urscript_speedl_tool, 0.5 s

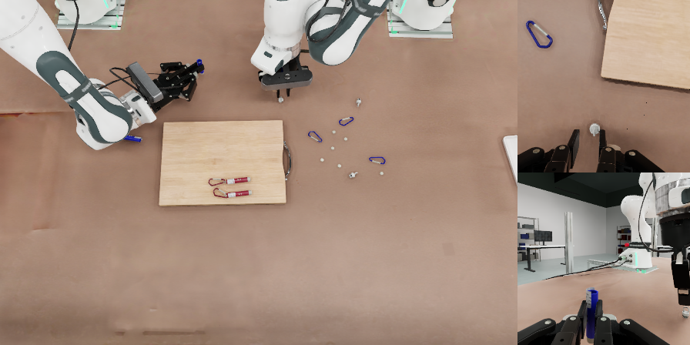R -161 944 618, 78 -1 62, 62 1 -78, 13. L 72 987 566, 3 99 -12, -99 2 -11, 25. Camera 1030, 0 95 32, 100 0 0

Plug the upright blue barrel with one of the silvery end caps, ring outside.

speedl(in_tool([0.000, 0.000, 0.000, 0.00, 0.00, 0.00]), a=5) # right
rq_move(255) # right
speedl(in_tool([0.000, 0.000, 0.002, -0.01, 0.01, 0.00]), a=5) # left
rq_move(182) # left
